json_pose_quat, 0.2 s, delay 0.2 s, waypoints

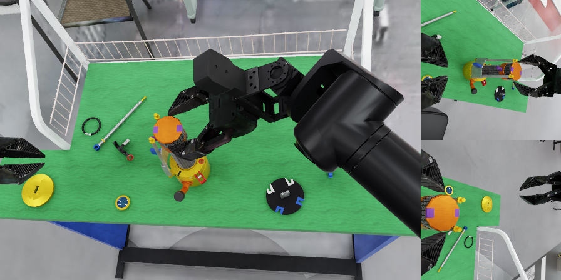R 441 10 234, -7 85 -52, 99 10 3, 61. L 365 230 263, 26 -73 -64, -94 -33 0, 15. Camera 160 -200 874, 38 19 -91, 10 -98 -16
{"right": {"position": [0.441, 0.010, 0.234], "rotation": [0.356, -0.579, -0.650, -0.339], "gripper": 0.061}, "left": {"position": [0.365, 0.230, 0.263], "rotation": [0.246, 0.739, -0.522, 0.346], "gripper": 0.015}}

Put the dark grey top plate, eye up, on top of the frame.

{"right": {"position": [0.443, -0.009, 0.244]}, "left": {"rotation": [0.248, 0.737, -0.525, 0.346], "gripper": 0.016}}
